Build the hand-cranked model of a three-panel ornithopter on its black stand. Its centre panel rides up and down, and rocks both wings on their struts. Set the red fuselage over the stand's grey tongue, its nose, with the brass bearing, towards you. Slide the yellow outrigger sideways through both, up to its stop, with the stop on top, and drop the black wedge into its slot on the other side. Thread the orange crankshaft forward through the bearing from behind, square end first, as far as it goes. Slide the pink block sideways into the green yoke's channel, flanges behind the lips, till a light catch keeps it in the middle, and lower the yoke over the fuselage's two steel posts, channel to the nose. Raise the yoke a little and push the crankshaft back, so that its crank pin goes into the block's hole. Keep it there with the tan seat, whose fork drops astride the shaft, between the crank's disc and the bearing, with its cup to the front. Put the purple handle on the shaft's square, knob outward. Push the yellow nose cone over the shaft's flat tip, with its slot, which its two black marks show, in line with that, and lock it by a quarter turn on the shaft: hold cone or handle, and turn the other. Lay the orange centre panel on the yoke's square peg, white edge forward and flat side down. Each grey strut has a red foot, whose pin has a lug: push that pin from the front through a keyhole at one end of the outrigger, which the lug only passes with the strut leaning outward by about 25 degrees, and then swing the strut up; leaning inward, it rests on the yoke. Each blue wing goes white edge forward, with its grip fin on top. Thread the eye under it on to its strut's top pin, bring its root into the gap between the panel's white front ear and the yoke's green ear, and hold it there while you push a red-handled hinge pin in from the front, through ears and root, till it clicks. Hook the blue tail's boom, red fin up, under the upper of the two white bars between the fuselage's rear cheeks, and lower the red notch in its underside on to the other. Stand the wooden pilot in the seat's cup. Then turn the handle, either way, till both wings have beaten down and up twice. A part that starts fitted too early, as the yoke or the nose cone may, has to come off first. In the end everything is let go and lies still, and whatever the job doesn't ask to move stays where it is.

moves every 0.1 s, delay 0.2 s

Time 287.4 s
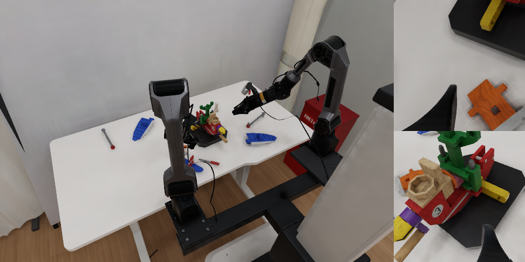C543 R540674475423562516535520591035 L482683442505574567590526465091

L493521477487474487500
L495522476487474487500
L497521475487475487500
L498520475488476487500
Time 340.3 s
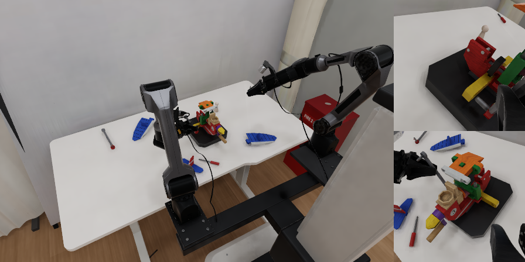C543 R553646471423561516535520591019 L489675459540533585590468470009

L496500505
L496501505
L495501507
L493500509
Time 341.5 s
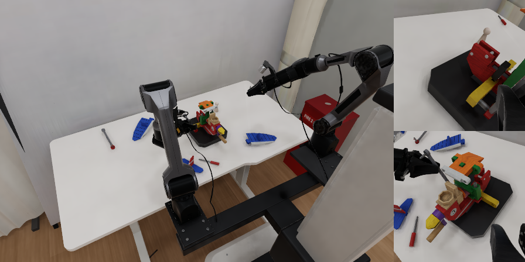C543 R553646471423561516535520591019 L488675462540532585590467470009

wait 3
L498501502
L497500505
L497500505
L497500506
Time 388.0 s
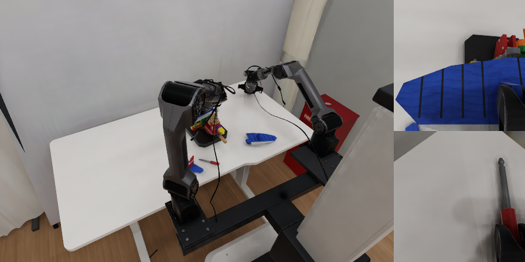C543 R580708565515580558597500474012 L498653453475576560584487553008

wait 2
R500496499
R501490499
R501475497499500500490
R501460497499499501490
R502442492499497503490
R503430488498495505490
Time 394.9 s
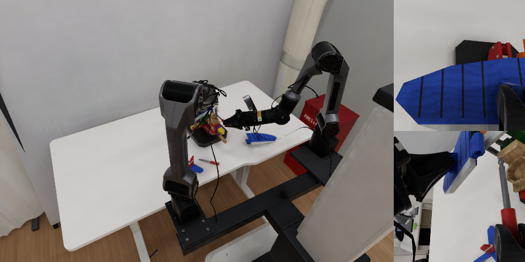C543 R525665443411540521544586524012 L496657459483575564584477549008

L496501501
L496500501
L496500501
L496500501
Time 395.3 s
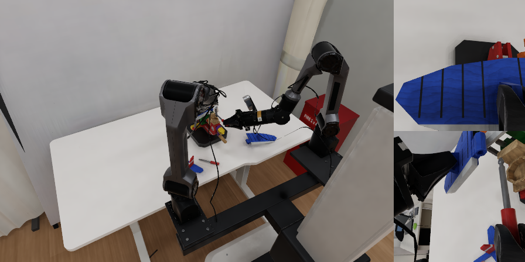C543 R525665443411540521544586524012 L496658459483575564584477549008

L497500501
hold
hold
hold
hold
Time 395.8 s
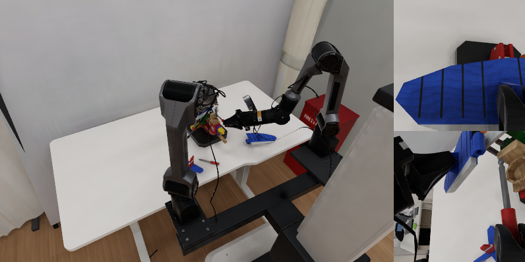C543 R525665443411540521545586524012 L495658459482575564584477550008

L500499500
L499499500
L498499501
L497499503
L497498504
L498498505
L499497505
L499497505
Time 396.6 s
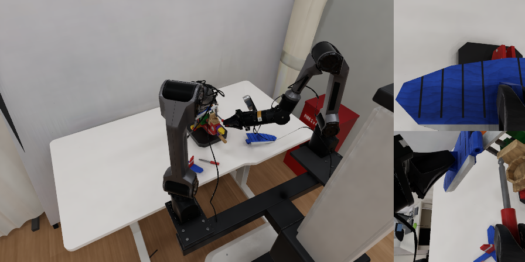C543 R525665443411540521545586524012 L494658460482575564583477550008

L498497506
L498497506
L498497506
L498497506
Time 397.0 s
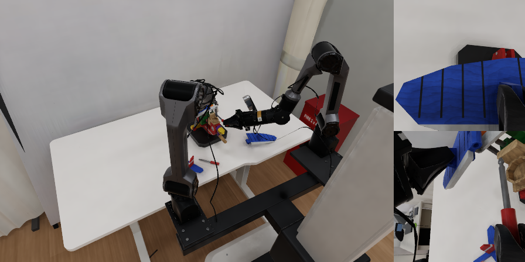C543 R525665443411540521545586524012 L493657462482575564583477550008

L499498505
L499498504
L500498503
L500498503
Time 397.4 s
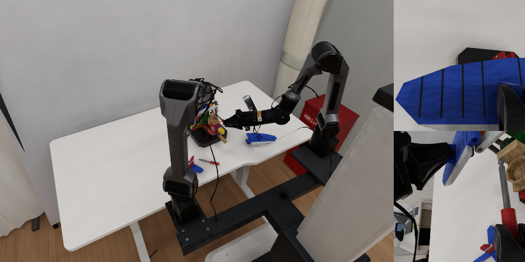C543 R525665443411540521545586524012 L492657463482575564583477550008

L500498504
L499498504
L498498505
L498498506
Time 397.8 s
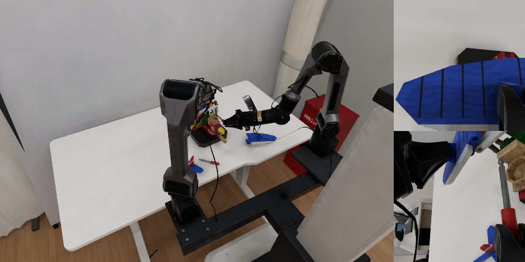C543 R525665443411540521545586524012 L493657463483575563584477550008

L497498508
L496497508
L495497507
L495496506
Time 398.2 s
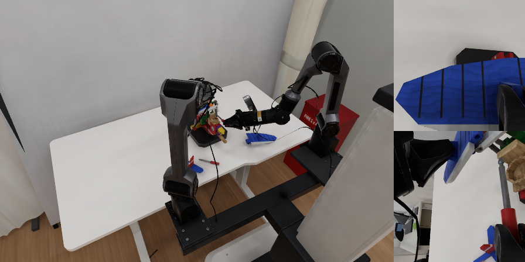C543 R525665443411540521545586524012 L493658464483576563584477549008

L495497506
L495497506
L495496506
L495496506
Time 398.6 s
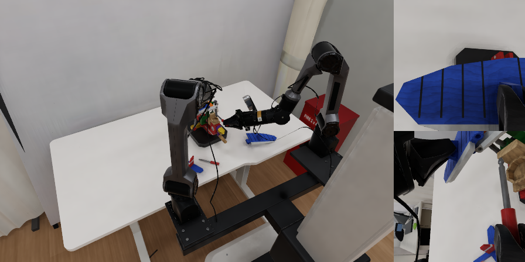C543 R525665443411540521545586524012 L493658464484576563584478549008

L495497505
L495497505
L495497505
L495497505
L495497505
L496497505
L496497505
L498497502
L500497500
L502497497
L503497495
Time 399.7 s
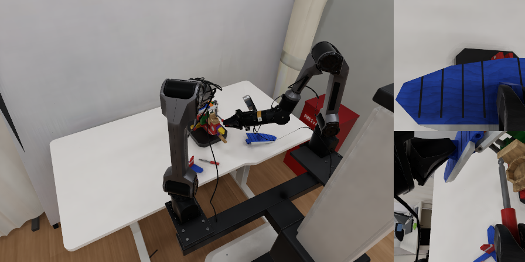C543 R525665443411540521545586524012 L493658464484576563584477549008

L502497495
L503497493
L504498492
L502497493
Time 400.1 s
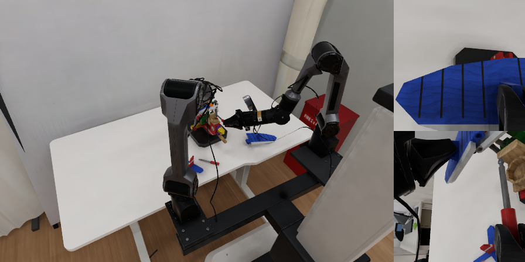C543 R525665443411540521545586524012 L493658464484576563584476550008

L501497495
L500497497
L499496498
L499496498
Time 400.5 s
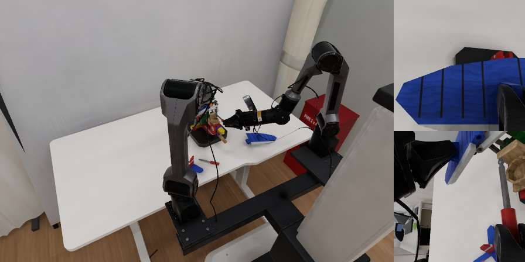C543 R525665443411540521545586524012 L493658464483575564583476550008

L499496498
L500496498
L500496498
L500496498
L500496498
L499496498
L500497498
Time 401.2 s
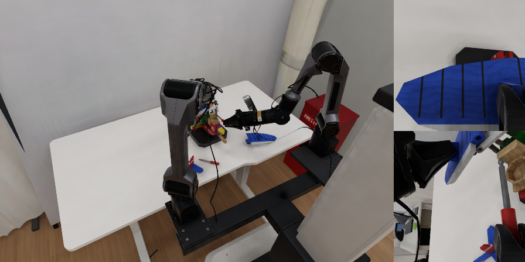C543 R525665443411540521545586524012 L493658464483575564584477549008

L499498499
hold
hold
hold
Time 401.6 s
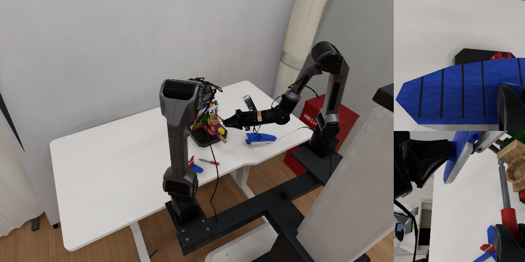C543 R525665443411540521545586524012 L493657464483575564584476550008

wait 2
L501500499
L502499499500501501493
hold
L502500500
L501500501
L500500502
L500500502
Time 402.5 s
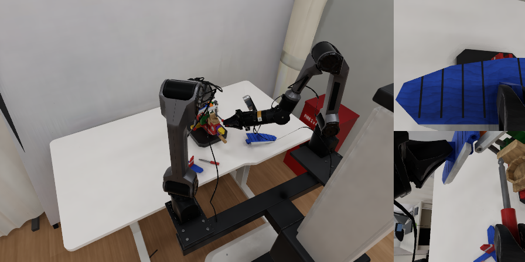C543 R525665443411540521545586524012 L493656463483575564584477550008

L499500503
L499500504
L499500504
L499500505
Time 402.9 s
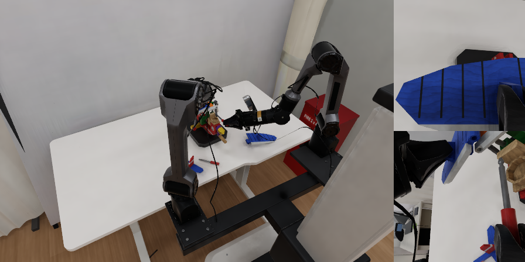C543 R525665443411540521545586524012 L492657463483575564584478549008

L499500505
L498500508
L497500510
L497501509
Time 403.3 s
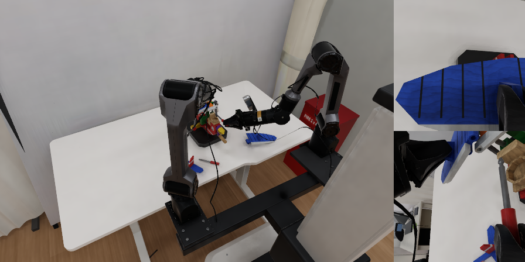C543 R525665443411540521545586524012 L492656464482575564584478549008

L498501507
L500500506
L501500506
L501501505
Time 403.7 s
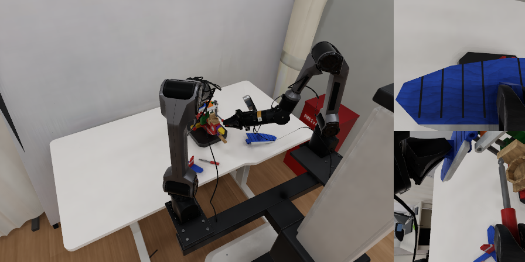C543 R525665443411540521545586524012 L491656464482575563584479550008

L501501505
L501500504
L501500503
L501500502
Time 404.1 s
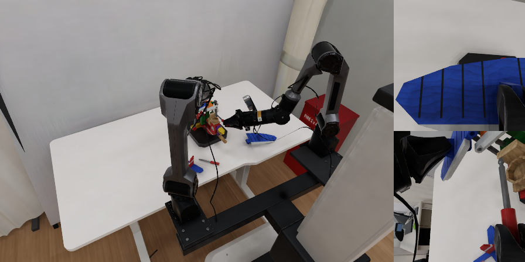C543 R525665443411540521545586524012 L491656465482575564584478550008

hold
hold
hold
hold
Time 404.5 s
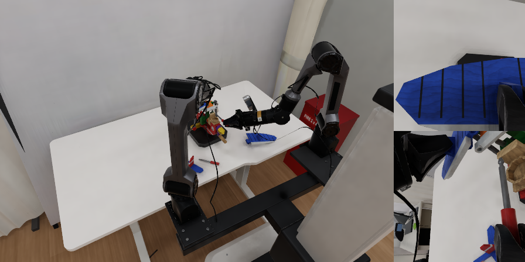C543 R525665443411540521545586524012 L491657466483575564584478549008

L500501500
L500502499
L497501497499500502493
L494500495498500504493
L494500495498500504493
L492500494498499504493
L491499493498499504493
L488499492498498504493
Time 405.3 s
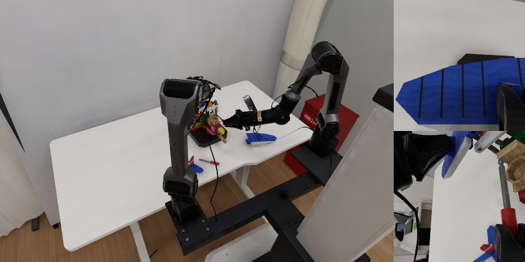C543 R525665443411540521545586524012 L491657466483575564585479548008

L487499491497498504493
L487500490498498504493
L488500491498498503493
L491500492498498503493
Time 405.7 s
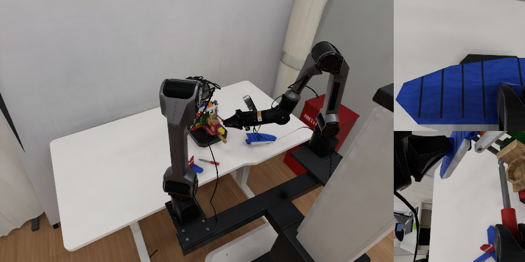C543 R525665443411540521545586524012 L490656465481575563586481548008

L492500493498498503493
L492500493498498502493
L492500493498498502493
L493500493499498502493
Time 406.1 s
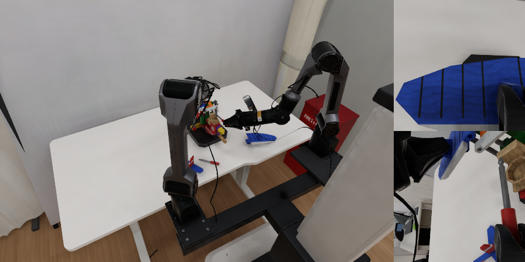C543 R525665443411540521545586524012 L489656465481575563586482548008

L495501494
L497501496
L499501498
hold
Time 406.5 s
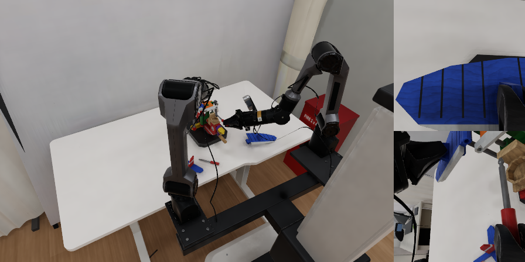C543 R525665443411540521545586524012 L487656463478575562585484550008

hold
hold
hold
L502499500496500505493
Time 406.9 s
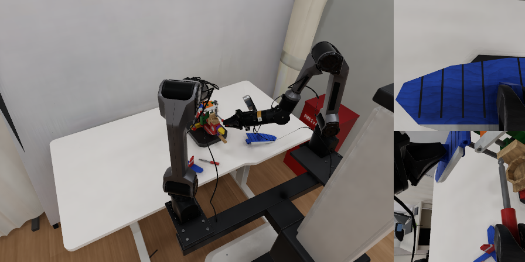C543 R525665443411540521545586524012 L487656463478575562585484550008

L503498500493500511493
L504497501492501512493
L506498503494501510493
L505500504496501506493
